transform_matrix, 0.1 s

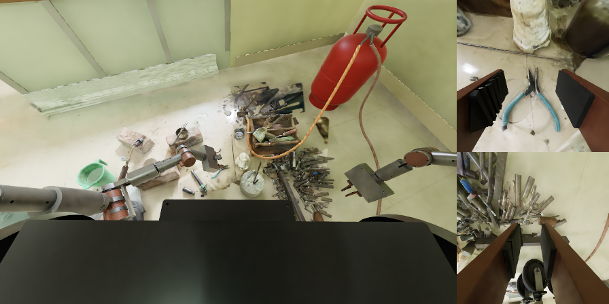R 330 -574 217, -16 19 -97, -95 -31 9, 20. L 534 45 102, 16 -59 -79, -96 -27 0, 51. Base. Camera 154 -1 930, 48 0 -88, 1 -100 1
right matrix: 0.279 -0.948 -0.156 0.330 -0.932 -0.306 0.194 -0.574 -0.232 0.091 -0.968 0.217; gripper: 0.020
left matrix: 0.210 -0.964 0.161 0.534 -0.762 -0.265 -0.590 0.045 0.612 0.001 -0.791 0.102; gripper: 0.051
base: 0.000 0.000 0.000

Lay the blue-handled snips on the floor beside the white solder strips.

done
